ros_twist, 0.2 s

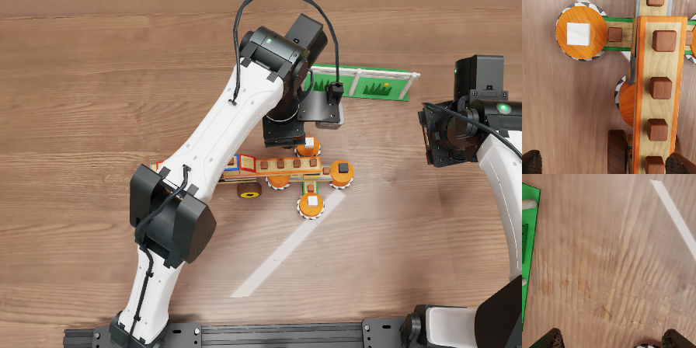R 344 -277 167, 36 -3 -93, -92 -17 -35, 44. L 360 -17 167, 0 -17 -99, -100 -1 0, 58. Camera 20 38 903, 33 -1 -94, -2 -100 0

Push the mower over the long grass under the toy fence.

right_twist: {linear: {x: 0.000, y: 0.000, z: 0.000}, angular: {x: 0.00, y: 0.00, z: 0.00}}
right_gripper: {position: 0.044}
left_twist: {linear: {x: -0.043, y: 0.068, z: 0.032}, angular: {x: 0.18, y: -0.02, z: 0.04}}
left_gripper: {position: 0.057}
